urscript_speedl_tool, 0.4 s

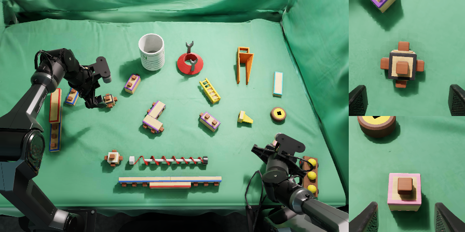R 344 808 217, 37 71 60, 87 -4 -50, 47. L -237 767 392, 26 96 7, 37 -3 -93, 72. Camera 851, 1 92 38, 100 -1 0

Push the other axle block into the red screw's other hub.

speedl(in_tool([0.001, -0.001, 0.000, 0.00, 0.00, 0.00]), a=5) # right
rq_move(133) # right
speedl(in_tool([0.000, 0.001, 0.037, -0.02, -0.01, 0.04]), a=5) # left
rq_move(72) # left
